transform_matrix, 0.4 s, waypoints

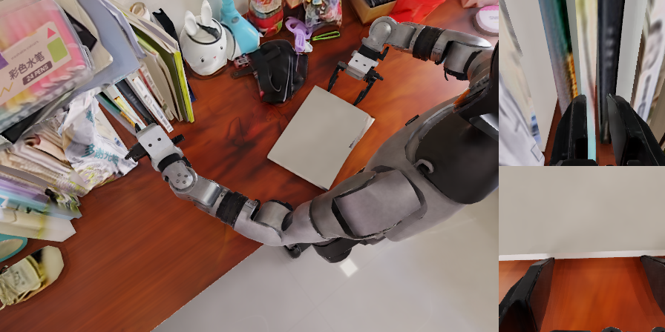R 228 -120 14, -23 63 -74, 94 34 -1, 67. L 399 333 122, 100 0 -7, 0 -100 -4, 15. Camera 34 315 701, 25 -18 -95, -59 -81 0
right matrix: -0.242 0.942 -0.233 0.228 0.696 0.335 0.635 -0.120 0.676 -0.009 -0.737 0.014; gripper: 0.067
left matrix: 0.074 -0.001 0.997 0.399 -0.038 -0.999 0.002 0.333 0.997 -0.038 -0.074 0.122; gripper: 0.015

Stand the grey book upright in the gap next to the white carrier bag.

right matrix: -0.235 0.937 -0.259 0.218 0.657 0.349 0.668 -0.094 0.716 -0.013 -0.698 0.013; gripper: 0.066
left matrix: 0.067 0.013 0.998 0.371 -0.021 -1.000 0.015 0.334 0.998 -0.022 -0.067 0.124; gripper: 0.014
